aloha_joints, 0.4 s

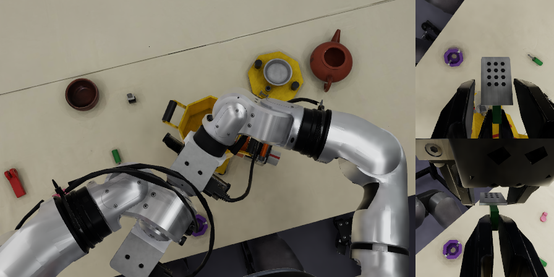R joints -88 -38 70 8 53 2 70, 200 77 186, -54 68 -50, 72 68 15, 7. L joints -120 59 -91 -21 -19 -64 -92, 178 100 180, 3 18 -98, 71 69 15, 35. Camera 139 34 833, 21 -5 -98, -22 -97 0
[-2.093, 1.035, -1.585, -0.364, -0.327, -1.122, -1.602, 0.44, -1.539, -0.661, 1.229, 0.133, 0.922, 0.035, 1.226, 0.08]

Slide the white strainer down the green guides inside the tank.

[-2.119, 1.035, -1.600, -0.361, -0.338, -1.137, -1.604, 0.43, -1.552, -0.667, 1.224, 0.148, 0.921, 0.036, 1.246, 0.00]
